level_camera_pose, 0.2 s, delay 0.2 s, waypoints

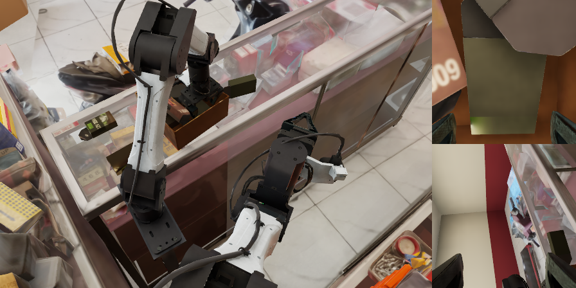R 175 565 415, 43 19 89, -8 98 -17, 63. L -42 816 684, 3 100 1, 74 -3 67, 75. Camera 957, 0 83 56, 100 0 0
R544641354543519589492598483063 L490704421503600501574497567075

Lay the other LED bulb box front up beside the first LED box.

R544641354543519588492598483064 L489707420503600500574497567075
